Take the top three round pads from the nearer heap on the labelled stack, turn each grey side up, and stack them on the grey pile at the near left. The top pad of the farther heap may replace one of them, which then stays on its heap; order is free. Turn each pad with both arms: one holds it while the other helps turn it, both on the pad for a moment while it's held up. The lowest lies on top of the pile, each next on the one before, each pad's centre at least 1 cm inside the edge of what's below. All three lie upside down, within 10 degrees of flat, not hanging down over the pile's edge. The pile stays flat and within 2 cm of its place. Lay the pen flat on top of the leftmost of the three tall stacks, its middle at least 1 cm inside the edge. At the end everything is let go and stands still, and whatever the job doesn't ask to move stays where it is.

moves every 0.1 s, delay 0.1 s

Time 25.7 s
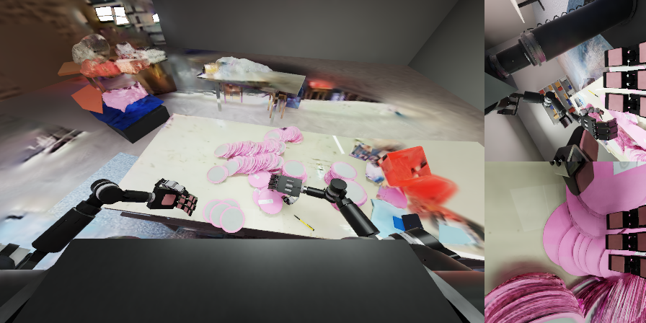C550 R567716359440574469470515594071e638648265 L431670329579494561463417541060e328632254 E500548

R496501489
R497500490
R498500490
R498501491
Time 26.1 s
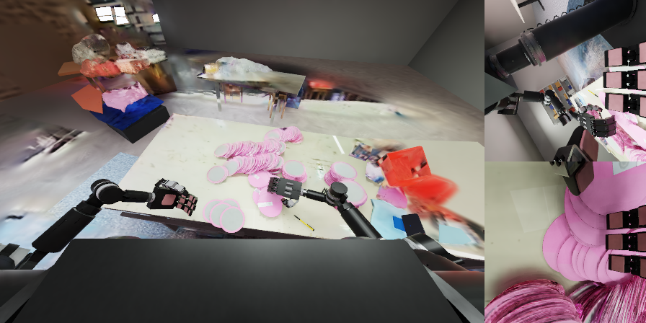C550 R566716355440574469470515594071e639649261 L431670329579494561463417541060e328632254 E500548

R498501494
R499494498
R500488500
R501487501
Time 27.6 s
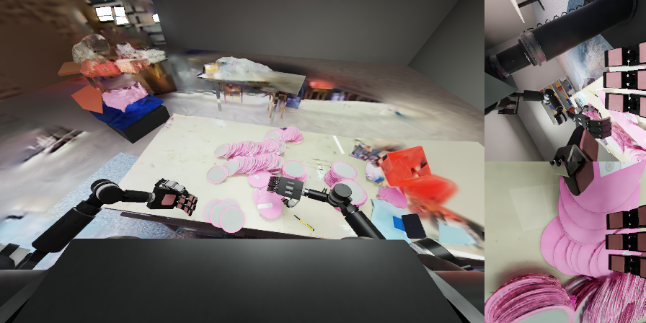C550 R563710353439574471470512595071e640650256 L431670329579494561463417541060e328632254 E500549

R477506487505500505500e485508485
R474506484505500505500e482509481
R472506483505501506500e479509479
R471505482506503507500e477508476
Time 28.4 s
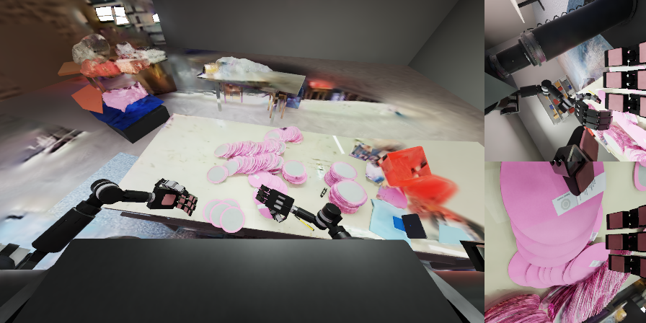C550 R540713340426567493479487597071e621656237 L431670329579494561463417541060e328632254 E500548

R482505480504509504500e473500470
R487504482504510504500e475499471
R491504482503511503500e476497472
R494505483501511502500e478496474
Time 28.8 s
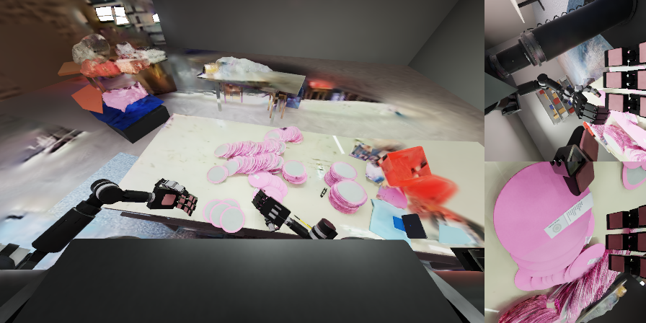C550 R535714334423564508493479597071e612656226 L431670329579494561463417541060e328632254 E500548

R496505484501509501500e480495478
R498505486501508500500e483495481
R500505489500507500500e486496485
R500504491500506500500e490496489
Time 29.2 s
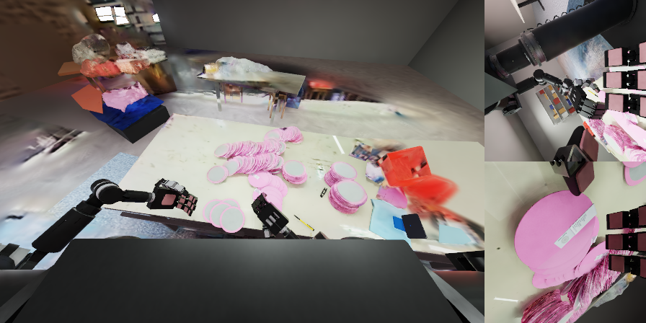C550 R535716328425563520506476597071e604654217 L431670329579494561463417541060e328632254 E500549

R500502494500503500500e495498493
R499502497e498499498
hold
hold
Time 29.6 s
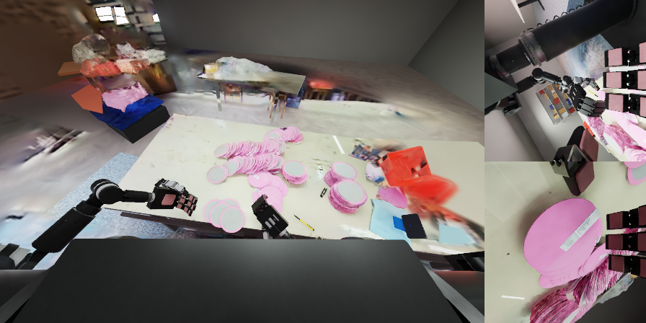C550 R534717326426563523510476597071e602653214 L431670329579494561463417541060e328632254 E500549

hold
hold
R501506502500500500530
R502511504500500500530
R503512504500500500508
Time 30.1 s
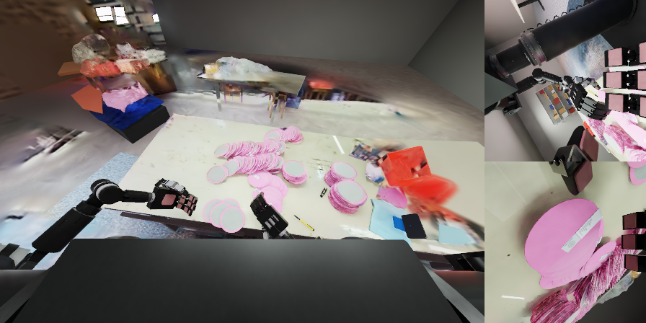C550 R535719327426563523510476597101e601653216 L431670329579494561463417541060e328632254 E500548

R503513504
R502513505
R502514504
R502511504
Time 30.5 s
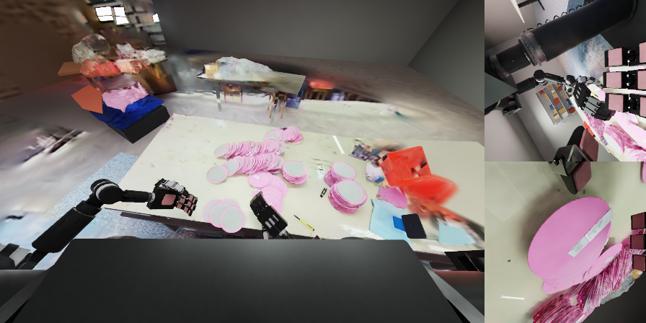C550 R536724328426563523510476597100e601654221 L431670329579494561463417541060e328632254 E500548

R503505508
R505501511
R506500512
R506500513
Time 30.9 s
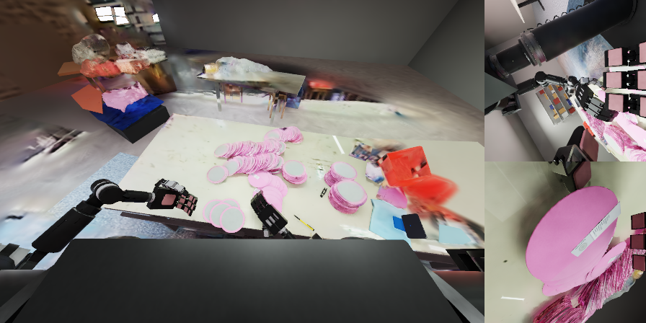C550 R537726332426563523510476597100e601655226 L431670329579494561463417541060e328632254 E500548

R506500513
R504500509
R502494504497501501500
R501489501495501502500
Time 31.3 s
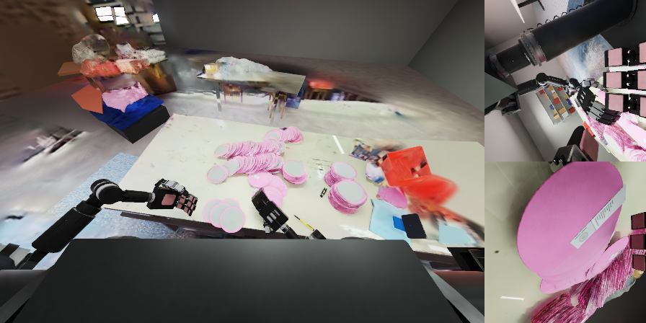C550 R539725336425563523511477597100e602655229 L431670329579494561463417541060e328632254 E500548

R500492499
R500492500500500498500
R501489500500500495500
R501487501505500490500
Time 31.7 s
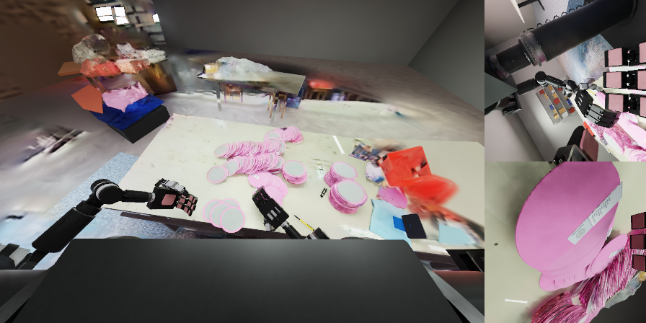C550 R540720337427565521511480597100e603655223 L431670329579494561463417541060e328632254 E500548

R500487501509500487500
R499492499505500493500
R499493499506500492500
R500489501509500486500
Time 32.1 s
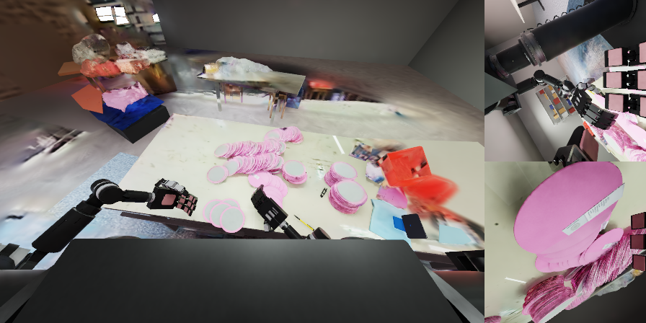C550 R540716337439574530506467594100e603654219 L431670329579494561463417541060e328632254 E500548

R499489501509500486500
R499489501510499486500
R500490501509499486500
R500490502509499486500
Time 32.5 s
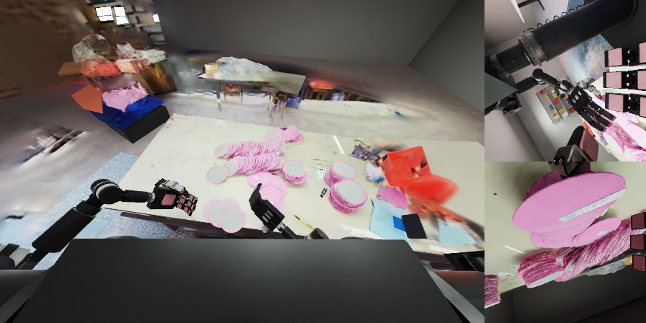C550 R540711338455580540498455589100e601653216 L431670329579494561463417541060e328632254 E500549

R499495501505499493500
hold
hold
hold
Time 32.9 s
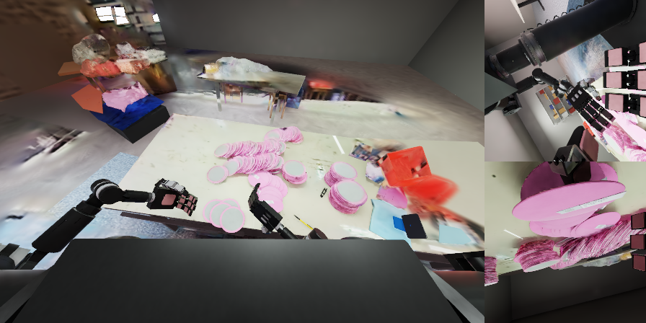C550 R540709338462581544493450586100e600653215 L431670329579494561463417541060e328632254 E500549

hold
R500500500500500500460
R500500500500500500460
R500500500500500500460
R500500500500500500460
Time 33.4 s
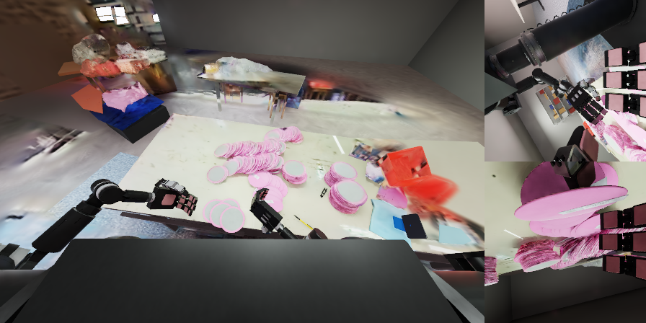C550 R540709338462581544493450586014e600653215 L431670329579494561463417541060e328632254 E500549

R500501500500500500493
R500501500500500500486
R500500500500500500506
hold
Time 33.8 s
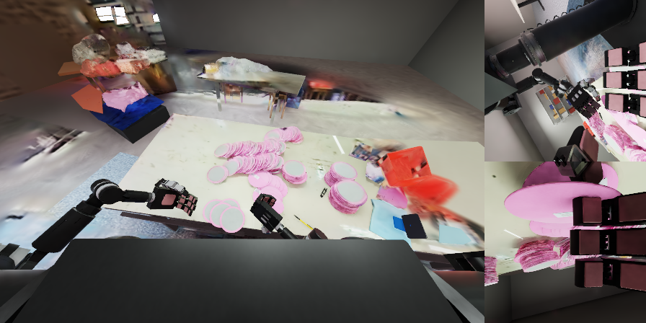C550 R540709338462581544493450586003e601653215 L431670329579494561463417541060e328632254 E500549

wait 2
R500494500
R500488500
R500487499
R500490500
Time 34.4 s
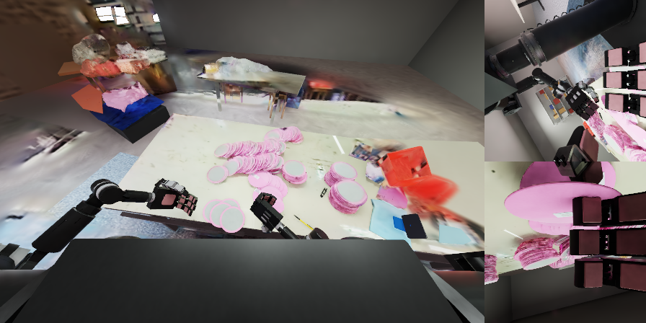C550 R540705338461581544493450586003e601653214 L431670329579494561463417541060e328632254 E500549

R500497500
hold
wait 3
R493497501500498502500e500501503
R474488503500494507500e497502510
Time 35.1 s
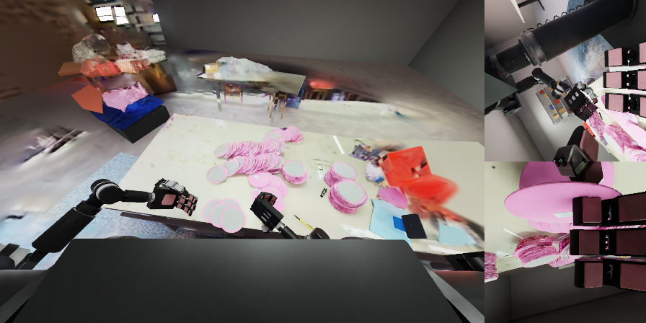C550 R539704338461581544493450586003e602653214 L431670329579494561463417541060e328632254 E500549

R451476505500489512500e492504520
R432465504499484516500e488504528
R421456499498479517500e486504535
R416449490498475517500e485502540
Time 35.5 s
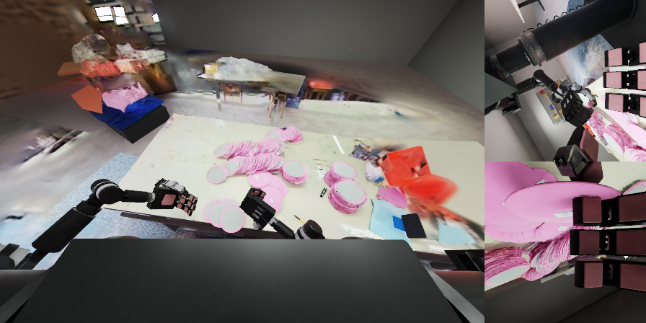C550 R515692339437571531485450585003e598654223 L431670329579494561463417541060e328632254 E500548

R417446480498472516500e484500542
R424449471497470513500e484498543
R436454464497471509500e485495541
R450461462498473506500e486494535
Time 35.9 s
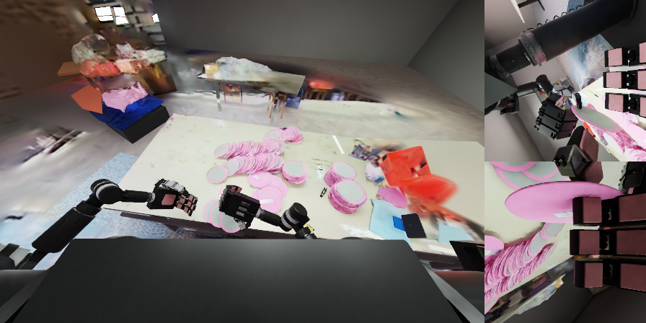C550 R480670327416555493460449576003e592654241 L431670329579494561463417541060e328632254 E500548

R463471464498477503500e488493530
R476480473498483501500e492495522
R487489484500490500500e495496513
R496496495501497500500e498499504
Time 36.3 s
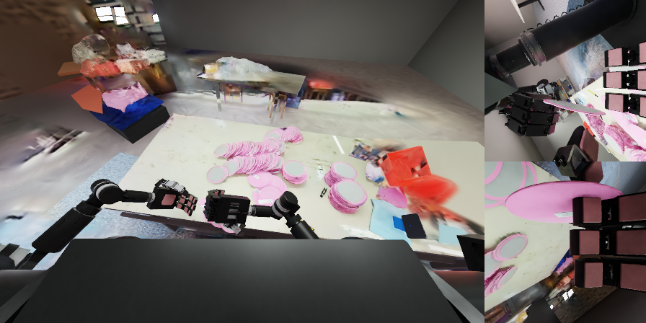C550 R465659312421550464440449562003e587652252 L431670329579494561463417541060e328632254 E500548

hold
hold
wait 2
L516503497500501500500e508506505
L551508489501502501500e526518515
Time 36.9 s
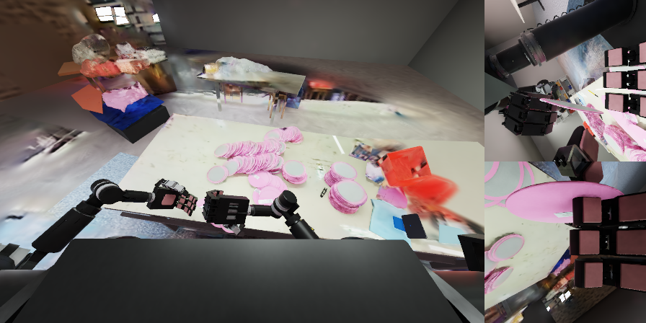C550 R465659312421550464439449561003e587651253 L432670329579494561463417541061e329633255 E500548

L573507484502502500500e540525520
L559501487503501499500e533519515
L526498493e515508507
L504499498
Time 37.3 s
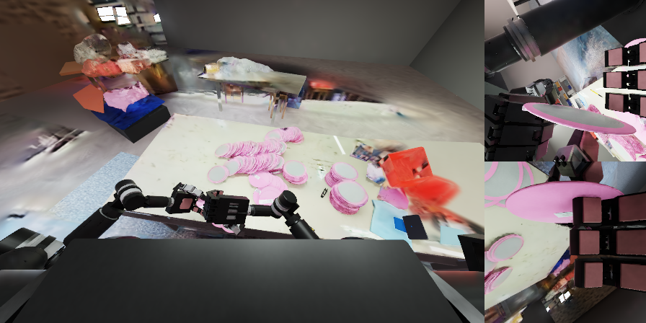C550 R465659312421550465440449561003e587651253 L456672324580492559463415539061e341640261 E500548

hold
hold
hold
L500500500504498497460
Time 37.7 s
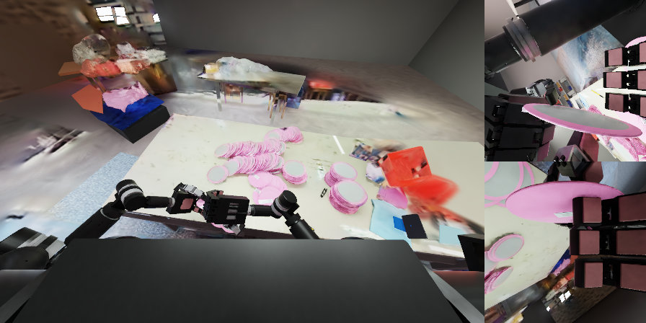C550 R465659312421550464440449561003e587651253 L456672324580492559463415539061e341641260 E500548

L500500501508496493460
L499502499508496492489
L498502498508496492485
L498502498505497495506
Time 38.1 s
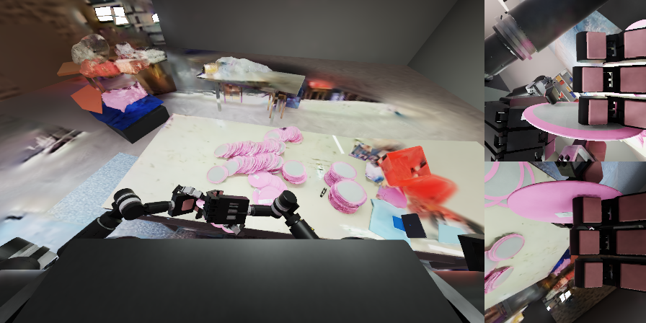C550 R465659312421550464440449561003e587651253 L456671325575477562453416526001e339641252 E500548

L499502499
hold
hold
hold
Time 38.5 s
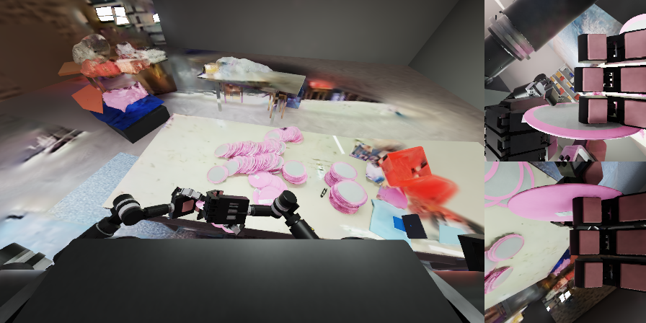C550 R465659312421550464440449561003e586651252 L456672324573473562450417523002e339642249 E500548

hold
R500500501496501502500 L500501499496502502500
R500500501492503504500 L500501498492503504500
R500500501492503504500 L500500500492503504500
R500499500493503504500e503502496 L500500499493503504500
R500499501492503504500e503502496 L500500499493503504500
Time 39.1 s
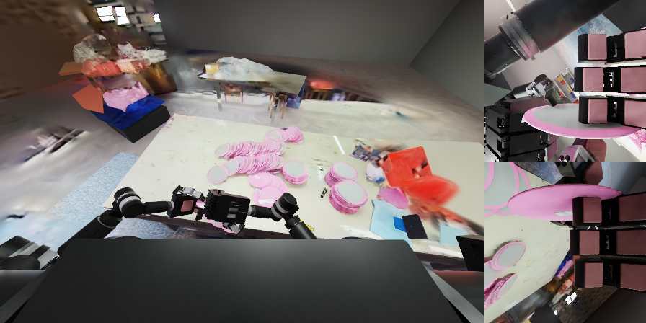C550 R465658313417541463446453570003e586652250 L456673323578486561457417536002e340641255 E500548

R501501501492503504500 L500500499493503504500
R501500501492503504500 L500500500493503504500
R500501500492503504500 L500500499493503504500
R500501500496502502500 L500499500496501502500
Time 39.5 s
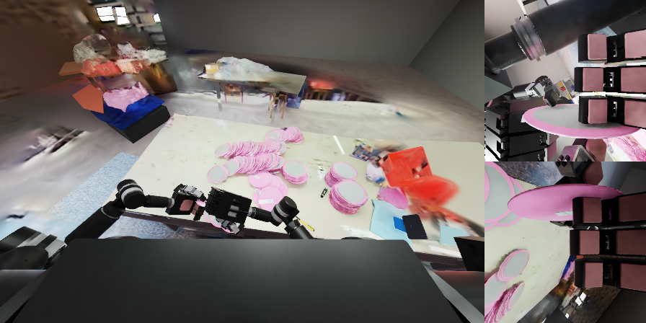C550 R465658313413532462451458576003e586652247 L455673323581497559463419546002e341640262 E500548

hold
hold
hold
hold
R501495497500500500540
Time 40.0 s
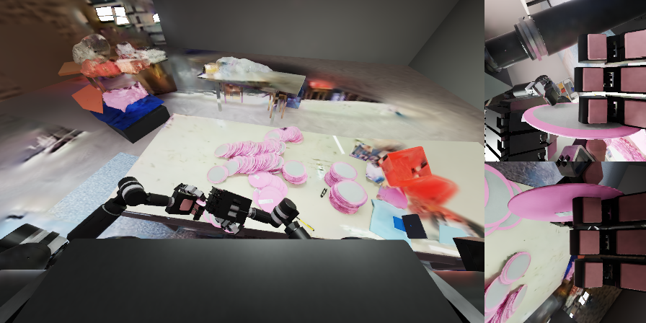C550 R465658313413530462452459578003e585652245 L455673323581499559464420548002e342640264 E500548

R502490494500500500540
R502489493500500500540
R502489493500500500540
R502491493500500500536
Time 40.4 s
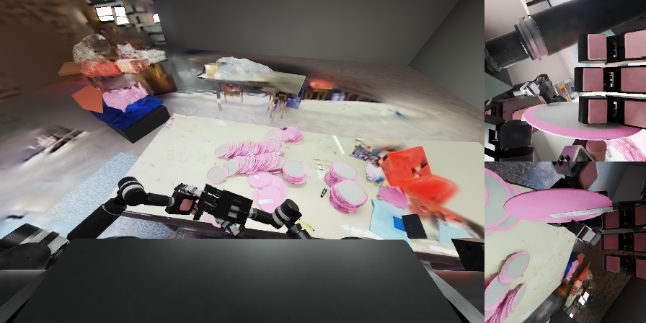C550 R466654310413530462452460578072e586653243 L455673323581499559464420548002e342640264 E500548

R502491493501500500520
R502489493501500500505e510503498
R502489493e510504498
R503490492
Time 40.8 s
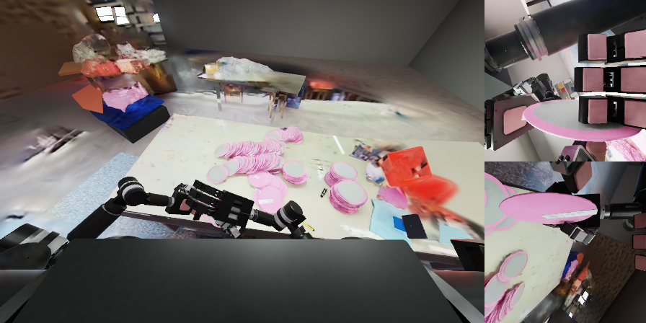C550 R467649307412530462452459578101e589654241 L455673323581499559464420548002e342640264 E500548

R502491493
R501496497
hold
hold
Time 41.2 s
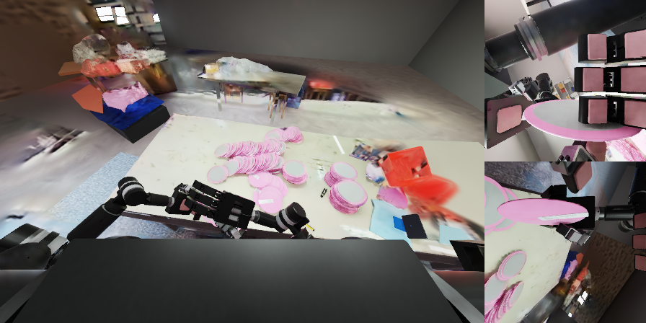C550 R467646305413530462452459578101e590654239 L455673323581499559464420548002e342640264 E500548

hold
L505499501498499498500e504503499
L517494505492494491500e514510495
L530487509484487483500e527518488
L538484514476482476500e539525480
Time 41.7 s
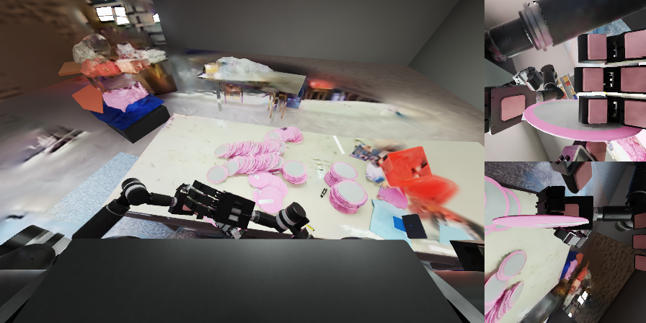C550 R467646305413530462452459578101e590654239 L461670325576497565452429552002e347643262 E500548

L539486520469477470500e551528471
L534495524461472466500e560527462
L525510525453469464500e567522454
L516531520448468464500e571515448
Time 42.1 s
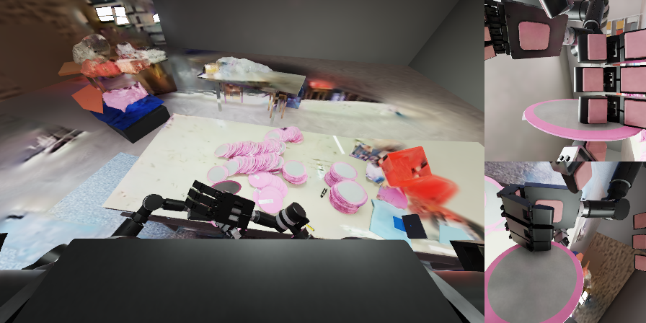C550 R467646305413530462452459578101e590654239 L476666335545510589411491545002e370653248 E500548

L510553507445468465500e572506444
L506571489444469467500e569496444
L507580469446471470500e563488447
L512579453450474473500e556482454
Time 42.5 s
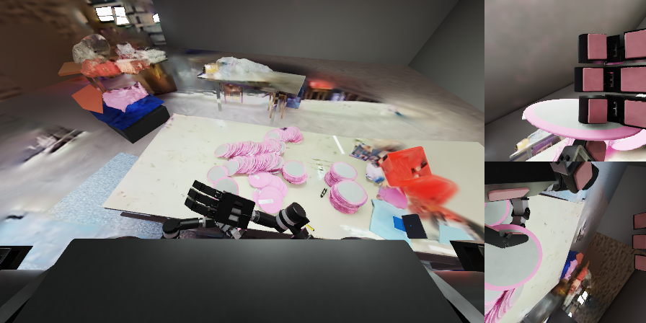C550 R467646305413530462452459578101e590654239 L479696334522573565422553466002e402654224 E500548

L515568446457479478500e545481464
L516549451468485484500e533483474
L511527468482492491500e519489486
L505509487494498497500e507496495
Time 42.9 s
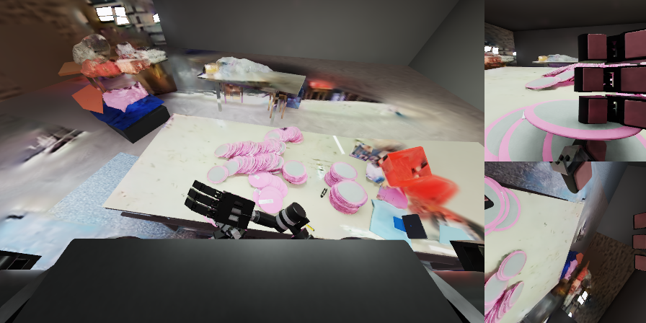C550 R467646305413530462452459578101e590654239 L485718315531590530448542426002e417648212 E500548

L500501498
hold
hold
hold
L500500500500500500540
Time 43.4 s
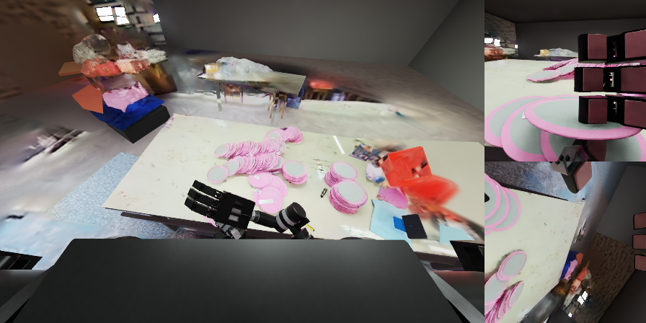C550 R467646305413530462452459578101e590654239 L485718315532590529448542426002e419647211 E500548

L500500500500500500540
L500501500500500500540
L500501500500500500540
L500500500500500500540
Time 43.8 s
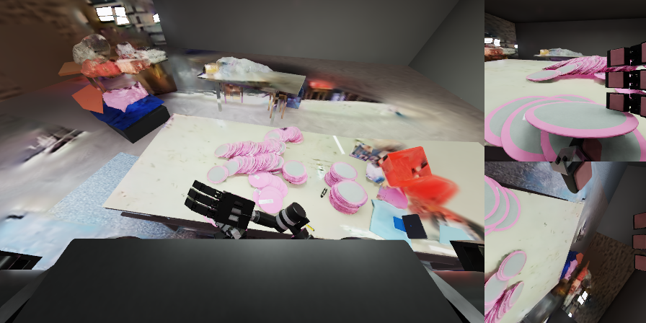C550 R467646305413530462452459578101e590654239 L485718314532590529448542426072e419647211 E500548

L500500500500500500537
L500500500500500500519
hold
hold
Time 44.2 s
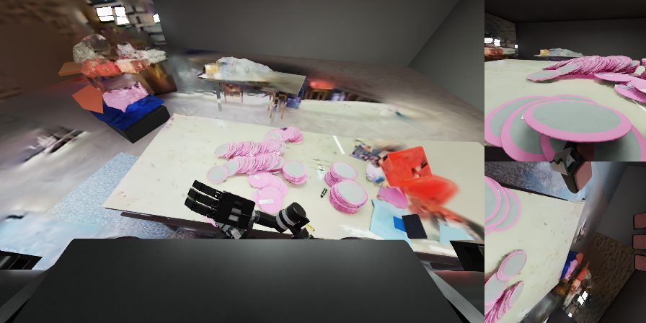C550 R467646305413530462452459578101e590654239 L485718315532590529448542426117e419647211 E500548

hold
hold
L500502501492500497500
L499503501485501494500
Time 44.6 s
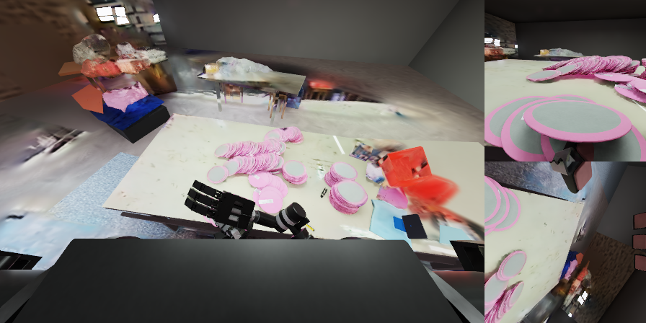C550 R467646305413530462452459578101e590654239 L485719314533591526449540424117e418647211 E500548

L499503502486501494500
L499506502486501494500
L500507502485501494500
L500506502486501494500
